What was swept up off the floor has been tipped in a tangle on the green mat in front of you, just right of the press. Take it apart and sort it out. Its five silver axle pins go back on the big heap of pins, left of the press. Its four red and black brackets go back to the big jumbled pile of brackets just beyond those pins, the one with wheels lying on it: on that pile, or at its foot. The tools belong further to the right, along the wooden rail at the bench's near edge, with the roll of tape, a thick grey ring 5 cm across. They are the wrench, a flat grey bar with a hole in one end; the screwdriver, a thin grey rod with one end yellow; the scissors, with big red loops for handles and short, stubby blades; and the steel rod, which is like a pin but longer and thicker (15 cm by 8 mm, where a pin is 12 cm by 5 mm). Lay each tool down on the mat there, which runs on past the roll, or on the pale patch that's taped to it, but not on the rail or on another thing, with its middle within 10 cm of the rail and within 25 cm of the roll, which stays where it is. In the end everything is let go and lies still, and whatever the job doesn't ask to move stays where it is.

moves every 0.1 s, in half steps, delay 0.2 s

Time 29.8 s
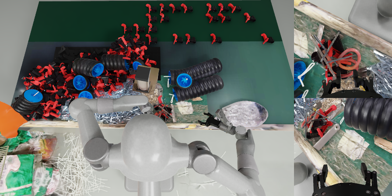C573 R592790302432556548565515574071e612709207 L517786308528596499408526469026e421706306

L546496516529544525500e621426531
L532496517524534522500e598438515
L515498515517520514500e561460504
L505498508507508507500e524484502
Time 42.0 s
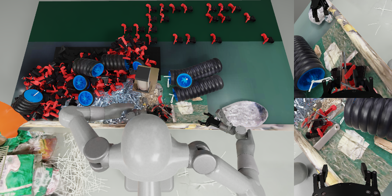C573 R592790302432556548565515574071e612709207 L522789303587550499465557426026e398715292

L516508498
L514506501
L512506501
L512506501
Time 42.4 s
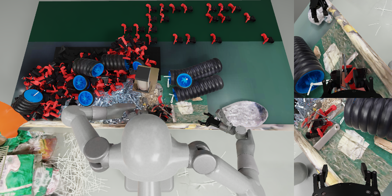C573 R592790302432556548565515574071e612709207 L525791303587550499465557426026e401717293

L512506499
L512504499
L508502499
L504500502
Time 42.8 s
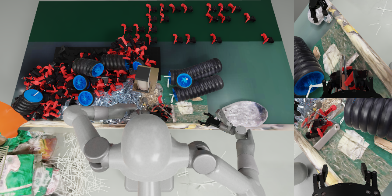C573 R592790302432556548565515574071e612709207 L527792303587550499465557426026e402718293

hold
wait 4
L520510498
L540520498
L542520496
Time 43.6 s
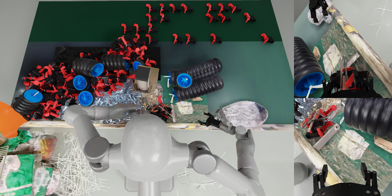C573 R592790302432556548565515574071e612709207 L529793303587550499466558426026e405720294

L536520499
L528516499
L522514500
L510508501500500500473
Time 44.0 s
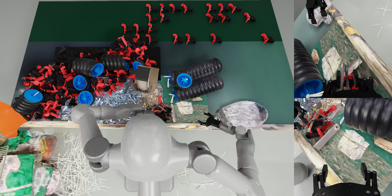C573 R592790302432556548565515574071e612709207 L537797303587550499466558426026e411723296

L504502500500500500473
L500500500500500500484
hold
hold
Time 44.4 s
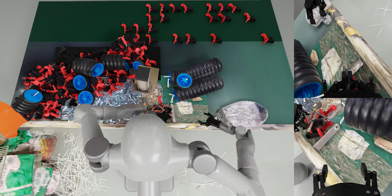C573 R592790302432556548565515574071e612709207 L538797303587550499466558426005e413724296

hold
L509488505
L517478508
L529460513
L534450517
L528434515
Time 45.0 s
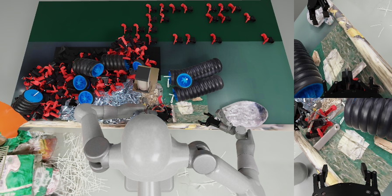C573 R592790302432556548565515574071e612709207 L541794304586550499466557425005e414723297

L517426510
L507452505
L500484504
L496502500
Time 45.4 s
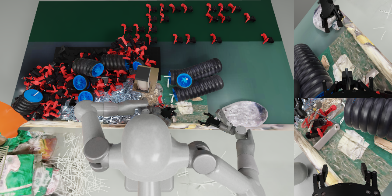C573 R592790302432556548565515574071e612709207 L545781307587550499466558426005e415719300

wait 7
L485508507502500502496e492494499
L444524525503500510496e469480495
L386542549506498520496e441460490
L335550566509498527496e416440478
